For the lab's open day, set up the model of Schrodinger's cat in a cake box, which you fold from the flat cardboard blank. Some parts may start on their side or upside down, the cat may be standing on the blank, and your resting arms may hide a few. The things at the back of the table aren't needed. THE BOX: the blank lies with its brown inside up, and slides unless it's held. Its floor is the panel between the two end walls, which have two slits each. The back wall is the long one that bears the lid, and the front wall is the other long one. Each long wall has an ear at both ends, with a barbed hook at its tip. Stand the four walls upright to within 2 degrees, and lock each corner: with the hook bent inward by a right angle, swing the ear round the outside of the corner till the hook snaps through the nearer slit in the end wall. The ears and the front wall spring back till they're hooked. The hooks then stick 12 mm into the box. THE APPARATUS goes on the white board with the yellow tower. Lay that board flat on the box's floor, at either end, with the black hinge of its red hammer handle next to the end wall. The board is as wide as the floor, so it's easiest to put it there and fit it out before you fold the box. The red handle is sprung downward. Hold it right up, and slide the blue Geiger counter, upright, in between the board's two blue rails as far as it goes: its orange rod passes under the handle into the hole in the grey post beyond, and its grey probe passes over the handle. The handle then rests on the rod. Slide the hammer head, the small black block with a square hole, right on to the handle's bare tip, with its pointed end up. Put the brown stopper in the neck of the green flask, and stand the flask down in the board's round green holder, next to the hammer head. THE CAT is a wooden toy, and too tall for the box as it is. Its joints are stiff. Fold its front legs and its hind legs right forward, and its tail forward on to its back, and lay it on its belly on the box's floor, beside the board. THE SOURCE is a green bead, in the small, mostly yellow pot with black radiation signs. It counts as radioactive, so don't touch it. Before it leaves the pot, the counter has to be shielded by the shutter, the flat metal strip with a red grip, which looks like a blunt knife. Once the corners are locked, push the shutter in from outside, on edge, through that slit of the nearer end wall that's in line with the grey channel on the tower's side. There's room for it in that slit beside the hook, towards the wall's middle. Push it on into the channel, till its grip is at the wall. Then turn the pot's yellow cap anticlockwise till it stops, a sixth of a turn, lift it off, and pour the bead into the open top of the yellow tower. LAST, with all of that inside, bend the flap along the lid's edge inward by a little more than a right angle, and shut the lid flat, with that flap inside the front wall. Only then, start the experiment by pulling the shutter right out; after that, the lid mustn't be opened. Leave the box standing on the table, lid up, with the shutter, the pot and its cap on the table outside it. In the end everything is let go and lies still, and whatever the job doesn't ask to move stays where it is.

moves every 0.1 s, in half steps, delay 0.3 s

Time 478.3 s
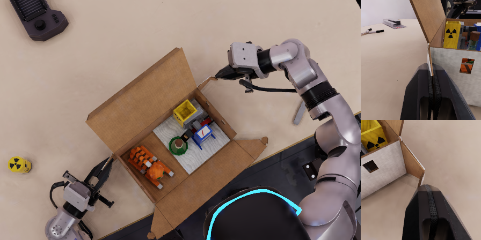C578 R519716324419558492491501600000e574684286 L461715279557497582582505444003e466703211

R489492495
R502494501
R512496508
R516498512
R519498516
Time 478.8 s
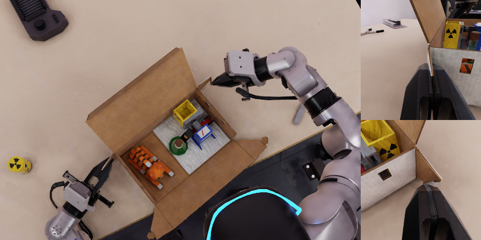C578 R516715321419558492491501600000e576685284 L461715279557497582582505444003e466703211

R514494513
R509494509
R508496506
R508496506
R508496506
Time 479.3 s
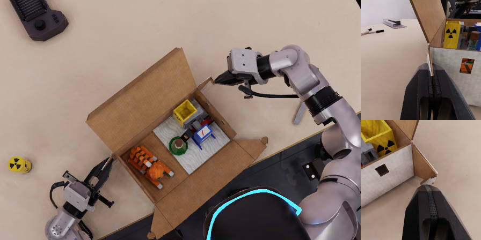C578 R518715322418557492492501600000e576684284 L461715279557497582582505444003e466703211

R508496506
R505496504
hold
hold
hold
hold
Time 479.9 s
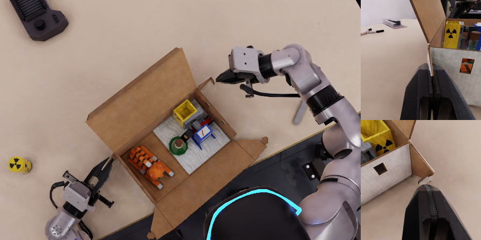C578 R519715323418557493492500600000e576684284 L461715279557497582582505444003e466703211

hold
R492500512
R483502523498498499500
R477504531
R477512527
R477514525
R476512522
R477512502
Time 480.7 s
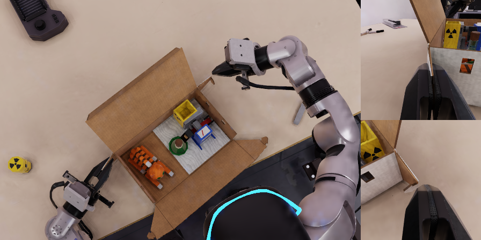C578 R516713327418557493492500600000e571683287 L461715279557497582582505444003e466703211

R475512484
R492508465
R514502460
R523496456
R514488451
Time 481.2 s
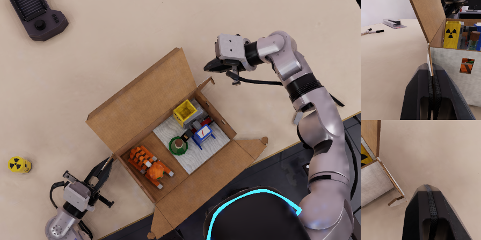C578 R512715329419558493492501600000e566683289 L461715279557497582582505444003e466703211

R501488465
R492488465
R488492468
R493496464
R491496476
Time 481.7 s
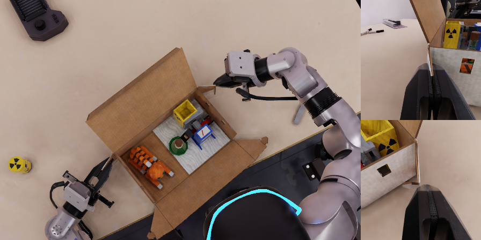C578 R517716320420559493492501600000e577685284 L461715279557497582582505444003e466703211

R489494482
R490496484
R491498482
R491498487
R491498487
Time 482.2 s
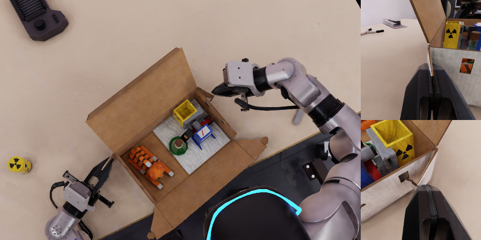C578 R516716315419558493492501600000e580685281 L461715279557497582582505444003e466703211

R488498488
R485498484
R488498488
R490498489
R492498489
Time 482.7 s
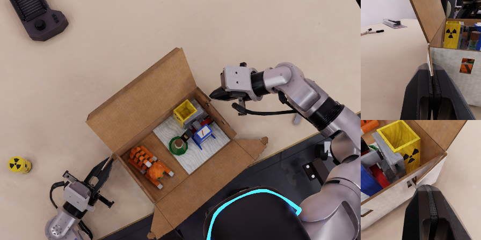C578 R515716313419559494493500600000e581685281 L461715279557497582582505444003e466703211

R492496489496496503500
R492498489
R493498490
R493498492
R494498493
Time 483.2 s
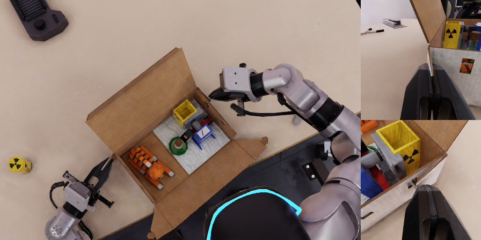C578 R514716313419559495494500600000e581685281 L461715278556497583583505444003e466703211

hold
hold
L500500500500500500514
L500500500500500500514
L500500500500500500510
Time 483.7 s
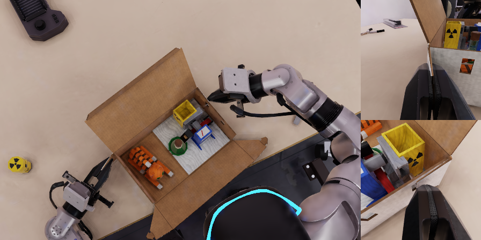C578 R514715312419558493492501600000e581685281 L461715279556497583583505444003e466703211

R501502503
R501502503
hold
hold
L483502475
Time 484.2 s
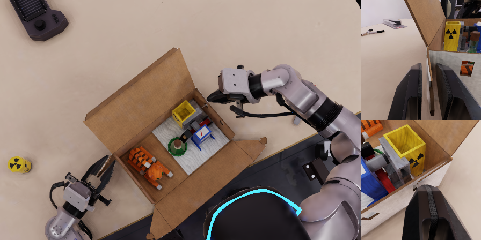C578 R513715311419558492491502600000e581686281 L461715279556498583583506444016e466703211

L467502452
L467502458
L469496463496494500500
L469492463491492500500
L476490471493494501500
L484480492487488505494e484466455
L487476500474484508494e478450439
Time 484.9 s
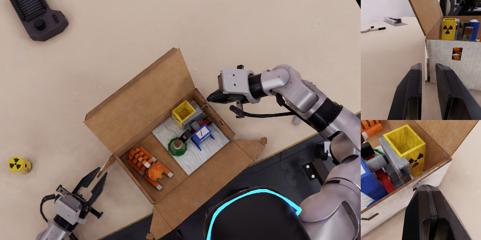C578 R513715311419558492491502600000e581686281 L456715271556500583583505444016e465701208

L493474506467482509495
L497478512468480507500
L490482511466478511500
L487484509467476513500
L485490508467476513494
